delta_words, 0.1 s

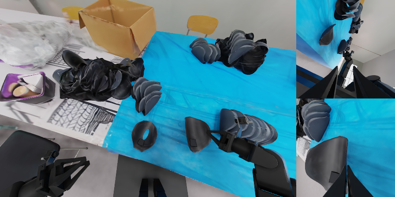R 275 457 86, -50 66 57, 81 59 3, 2. L -208 387 -22, 82 23 52, 1 -92 39, 29. Base. Camera 569, 0 87 50, 100 0 0

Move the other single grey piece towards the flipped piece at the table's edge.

R right 2 up 2 near 1 tipaway 0 close 2 L right 0 tipaway 0 open 1 B500500500
